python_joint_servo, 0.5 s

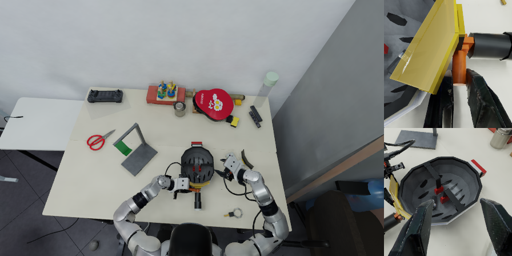R joints -57 -66 22 -9 55 51 40, 350 -97 208, 44 73 -52, 87 -48 7, 49. L joints -48 54 -47 -7 -34 26 -52, 271 26 62, 1 -78 -62, -100 -1 0, 13. Camera 46 19 1061, 49 2 -87, 7 -100 2
right.servo_j([-0.991, -1.148, 0.381, -0.161, 0.956, 0.884, 0.704])
right.gripper.move(0.049)
left.servo_j([-0.839, 0.937, -0.814, -0.126, -0.590, 0.461, -0.899])
left.gripper.move(0.013)

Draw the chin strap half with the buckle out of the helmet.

right.servo_j([-1.491, -0.874, 0.870, 0.221, 0.650, 1.082, 0.964])
right.gripper.move(0.042)
left.servo_j([-1.005, 0.790, -0.862, 0.492, -0.455, -0.070, -1.414])
left.gripper.move(0.000)
